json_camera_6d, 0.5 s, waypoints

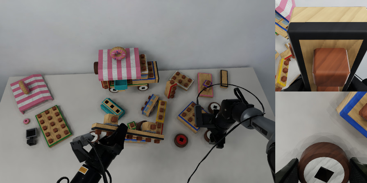R 288 171 809, -1 54 84, 10 -83 54, 51. L -50 107 590, 49 -70 52, 51 -26 -82, 31. Camera 800, 0 -54 -84
{"right": {"position": [0.288, 0.171, 0.809], "rotation": [-0.995, -0.087, 0.048, 0.099, -0.835, 0.541], "gripper": 0.051}, "left": {"position": [-0.050, 0.107, 0.590], "rotation": [-0.707, -0.670, -0.226, 0.508, -0.259, -0.821], "gripper": 0.031}}

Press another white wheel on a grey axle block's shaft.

{"right": {"position": [0.267, 0.112, 0.757], "rotation": [-0.998, -0.058, -0.013, 0.047, -0.896, 0.442], "gripper": 0.011}, "left": {"position": [-0.047, 0.106, 0.587], "rotation": [-0.698, -0.673, -0.245, 0.515, -0.233, -0.825], "gripper": 0.000}}
